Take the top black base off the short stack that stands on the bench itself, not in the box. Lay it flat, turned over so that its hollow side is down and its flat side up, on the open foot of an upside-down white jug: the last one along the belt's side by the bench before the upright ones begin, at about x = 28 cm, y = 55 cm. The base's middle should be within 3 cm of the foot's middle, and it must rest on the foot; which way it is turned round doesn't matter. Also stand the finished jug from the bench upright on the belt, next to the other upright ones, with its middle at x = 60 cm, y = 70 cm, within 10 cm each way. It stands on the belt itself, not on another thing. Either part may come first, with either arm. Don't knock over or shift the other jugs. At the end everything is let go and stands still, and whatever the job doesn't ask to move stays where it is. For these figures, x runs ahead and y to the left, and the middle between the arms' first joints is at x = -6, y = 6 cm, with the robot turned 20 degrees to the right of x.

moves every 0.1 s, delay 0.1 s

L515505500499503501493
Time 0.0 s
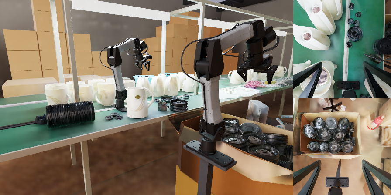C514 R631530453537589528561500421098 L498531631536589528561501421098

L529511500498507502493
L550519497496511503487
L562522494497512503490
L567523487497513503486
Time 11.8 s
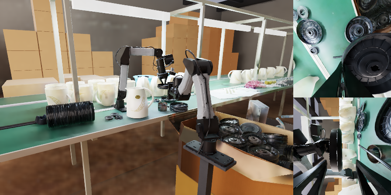C514 R541558558481503598500600497069 L536558587520598504519501402003

R499490506
R499490505
R499490505
R499490505
R499492504
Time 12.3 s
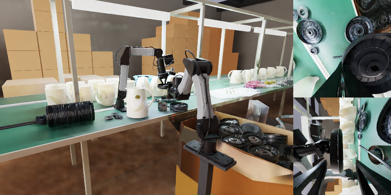C514 R541558558481503598500600497069 L536558587520598504519501402003

R500496502
hold
hold
R500500501500500500460
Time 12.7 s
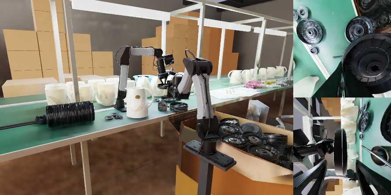C514 R541556559481501598500600498069 L536558587520598504519501402003

R500500501500500500460
R500500500500500500461
R500500500500500500479
R500498500501500500487
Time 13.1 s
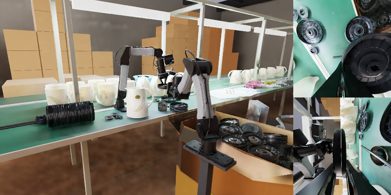C514 R541557559481502598500600498024 L536558587520598504519501402003

R500498500501500500487
R500498500501500500487
hold
hold
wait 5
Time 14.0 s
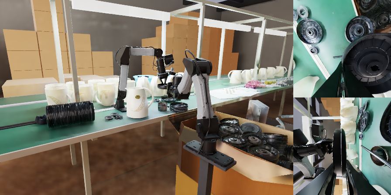C514 R541557559481502598500600498024 L536558587520598505519501402003

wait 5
L500500500500500500523
L500500500500500500523
L500500500500500500516
hold
hold
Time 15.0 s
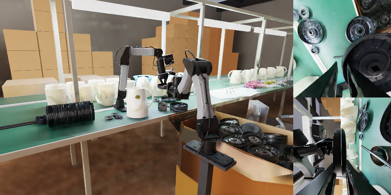C514 R540557559481502598500600498024 L536558587520598505519502402025

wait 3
L500487502500500497500
L500474505500500493500
L495457504505515487510
L488444503510530481510
R500502499502500485490 L480443498517546478513
R500501499504500470490 L476452494523556479508
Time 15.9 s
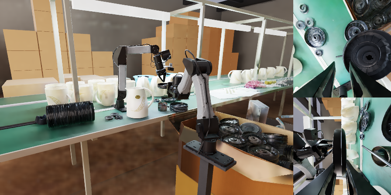C514 R540556559481501598501600500024 L532544588536593505499506400039

R500501499508500450490 L477472487528561482511
R500501499511500437490 L481487481532563484508
R500499499513500429490 L486499473533564483512
R500500499514500425490 L489505464533565482508
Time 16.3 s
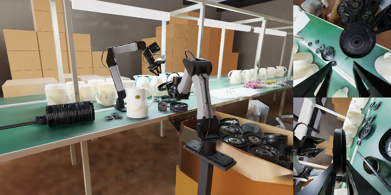C514 R540556559481501598543590507024 L526536584556583502455533417052

R500499499514500423490 L491510462529558483509
R500500499514500423490 L492513464526551484505
R500499499514500422490 L494513471520539487505
R500499499514500422490 L494510477516531490500
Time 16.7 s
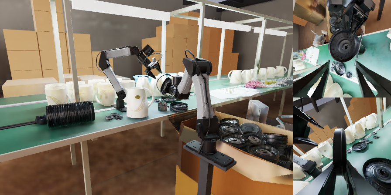C514 R540556559481501598594529518024 L524539573570570486430563468064

R500499499515500422490 L497506485511520494500
R500499499515500422490 L498503490507512497500
R500499499512500433490 L500502494503507498500
R500499499510500443490 L500501496502504498500
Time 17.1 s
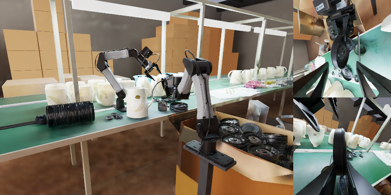C514 R540557559481502598588456518024 L523540570570569481429568484065

R500499499507500463490 L500502497501503499500
R500499499504500478490 L500501497
R500499499502500489490 L500501498
R500499499501500494490 L500501498
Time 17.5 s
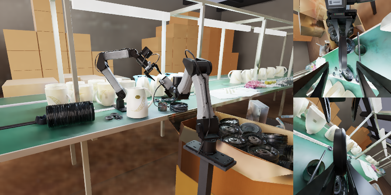C514 R540557559481502598572432515024 L523540569570569481429569485065

hold
hold
hold
hold
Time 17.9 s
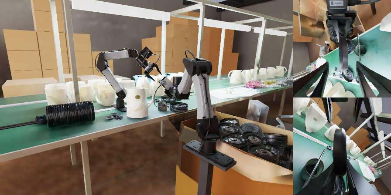C514 R540557559481502598569429515024 L523540569570568480429569486065

L504504498
L508509495
L511514494
L513518494
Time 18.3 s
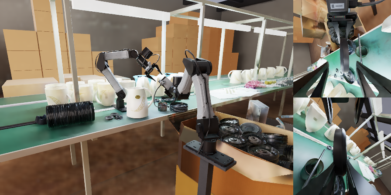C514 R540557559481502598569429515024 L524541567571567478430571488065

L512519497500496502500
L510517499500495502500
L507512503500495502500
L504507504500495502500
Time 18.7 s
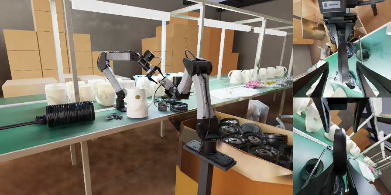C514 R540557559481502598569429515024 L528545564571566477430571488065

L503505505500496502500
L503504505500496502500
L503504505500496502500
L503504505500496502500
